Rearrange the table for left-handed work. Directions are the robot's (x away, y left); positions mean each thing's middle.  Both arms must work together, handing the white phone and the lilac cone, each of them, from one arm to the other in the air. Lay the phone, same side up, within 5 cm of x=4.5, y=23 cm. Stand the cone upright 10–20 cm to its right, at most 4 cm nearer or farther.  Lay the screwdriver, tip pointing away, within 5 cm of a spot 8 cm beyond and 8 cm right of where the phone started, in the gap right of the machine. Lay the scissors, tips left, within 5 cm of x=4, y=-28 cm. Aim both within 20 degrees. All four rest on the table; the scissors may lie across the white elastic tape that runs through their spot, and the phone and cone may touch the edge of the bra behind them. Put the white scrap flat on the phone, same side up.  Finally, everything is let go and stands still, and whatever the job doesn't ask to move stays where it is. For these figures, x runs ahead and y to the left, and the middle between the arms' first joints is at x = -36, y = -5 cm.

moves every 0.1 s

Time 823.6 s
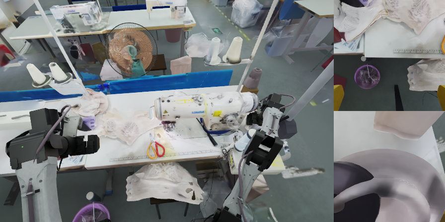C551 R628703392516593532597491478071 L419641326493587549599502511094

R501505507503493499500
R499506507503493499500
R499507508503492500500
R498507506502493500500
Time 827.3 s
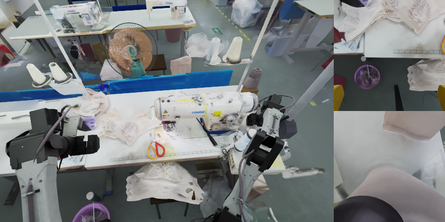C551 R627704391512593533598494481061 L419641326493587549599502511094

R498488485495515499504
R497487485496516500500
R497485487498518500504
R498485492500514499500
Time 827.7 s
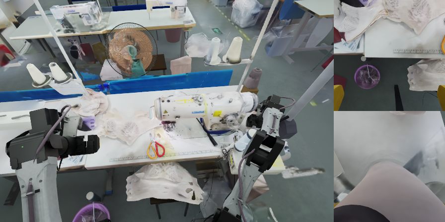C551 R625704387513596527595496471059 L419641326493587549599502511094

R501486496501511498500
R502486499501507497500
R503486500501506497500
R503486500501505497500
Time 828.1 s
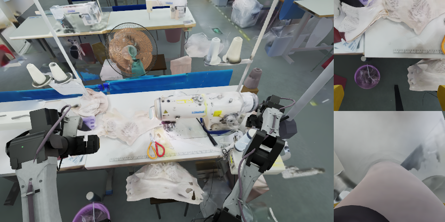C551 R624704386513596525594497467059 L419641326493587549599502511094

R503485502502505496500
R504485502502504496500
R503486502502502497500
R504487502503501498500
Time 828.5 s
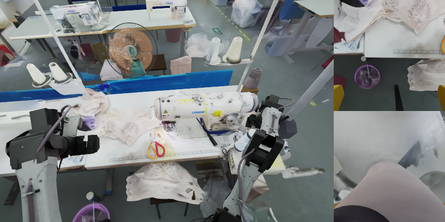C551 R624704385515596523593494464059 L419641326493587549599502511094

R503487503503501498500
R502488504503500499500
R502490504503500499500
R502494504
